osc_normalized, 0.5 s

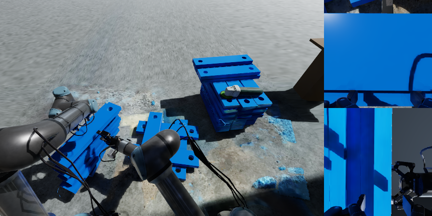R 499 392 287, 48 88 0, 0 0 100, 65. L 575 518 287, 0 0 -100, -88 48 0, 87. Camera -62 -12 1117, 68 0 -73, -3 -100 -2

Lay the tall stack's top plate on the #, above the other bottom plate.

[0.074, 0.131, -0.001, 0.000, 0.000, 0.000, -0.49, 0.000, 0.000, 0.000, 0.000, 0.000, 0.000, -1.00]
